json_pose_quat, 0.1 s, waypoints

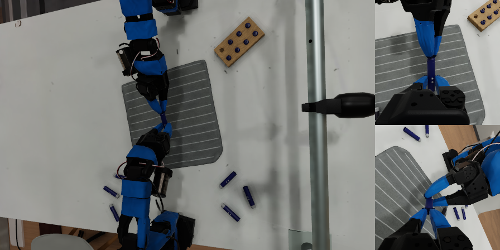R 6 -13 129, 1 85 -52, 43 47 77, 5. L -10 23 99, 0 -54 -84, -100 -2 2, 11. Camera -263 -25 665, 34 7 -94, -94 -1 -34
{"right": {"position": [0.006, -0.013, 0.129], "rotation": [0.104, -0.192, -0.851, -0.478], "gripper": 0.005}, "left": {"position": [-0.010, 0.023, 0.099], "rotation": [0.202, 0.687, -0.670, 0.195], "gripper": 0.011}}

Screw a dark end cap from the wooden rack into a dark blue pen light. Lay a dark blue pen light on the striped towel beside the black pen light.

{"right": {"position": [0.008, -0.013, 0.128], "rotation": [0.122, -0.225, -0.843, -0.474], "gripper": 0.000}, "left": {"rotation": [0.200, 0.687, -0.671, 0.193], "gripper": 0.000}}
